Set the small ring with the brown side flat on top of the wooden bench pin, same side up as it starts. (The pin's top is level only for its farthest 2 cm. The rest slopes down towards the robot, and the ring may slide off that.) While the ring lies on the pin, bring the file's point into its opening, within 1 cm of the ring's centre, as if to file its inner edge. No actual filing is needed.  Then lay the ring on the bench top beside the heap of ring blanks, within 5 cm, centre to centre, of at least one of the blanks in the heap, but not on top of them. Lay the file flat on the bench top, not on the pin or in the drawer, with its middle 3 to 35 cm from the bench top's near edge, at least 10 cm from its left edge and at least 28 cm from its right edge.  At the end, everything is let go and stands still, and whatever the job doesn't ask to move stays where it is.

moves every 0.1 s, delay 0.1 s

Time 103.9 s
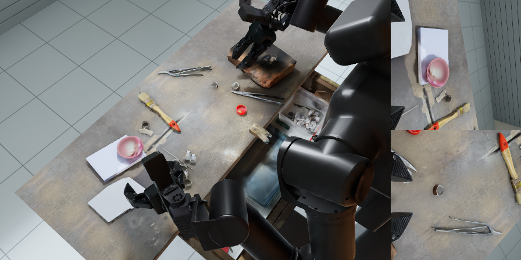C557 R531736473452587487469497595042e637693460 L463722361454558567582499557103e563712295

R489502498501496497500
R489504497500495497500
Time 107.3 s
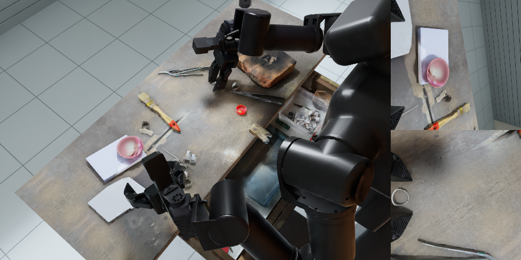C557 R514756465476597492470500595042e603691457 L463722361454558567582499557103e563712295

R500500500500500500469
R500500501500500500469
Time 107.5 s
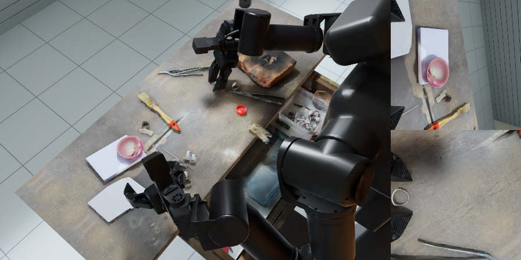C557 R514755465476597492470500595035e603691457 L463722361454558567582499557103e563712295

R501501500500500500477
R502503500500501499490
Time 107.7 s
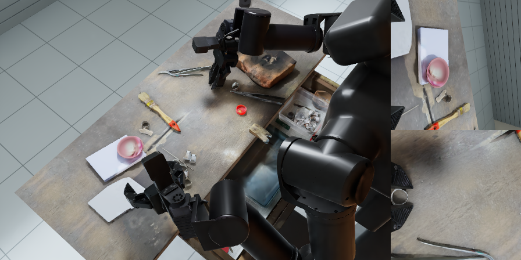C557 R513755465476597492470500595022e603691457 L463722361454558567582499557103e563712295

R502503500500501499490
R502502500500500500490
